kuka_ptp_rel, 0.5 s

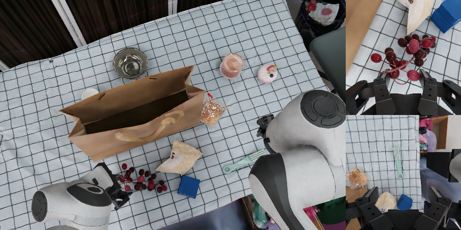R joints 0 -41 -1 -155 -1 111 45, 318 -256 301, -4 -1 -100, -100 1 4, 85. L joints -22 3 12 -159 -74 151 81, 358 146 64, 7 -48 -87, -92 -36 13, 49. Camera 252 10 1096, 27 -7 -96, -27 -96 0

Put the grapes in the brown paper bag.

L: PTP_REL {A1 10.11, A2 -27.31, A3 -9.41, A4 -7.81, A5 32.94, A6 -3.62, A7 -48.82}
L: GRIP(9.4)
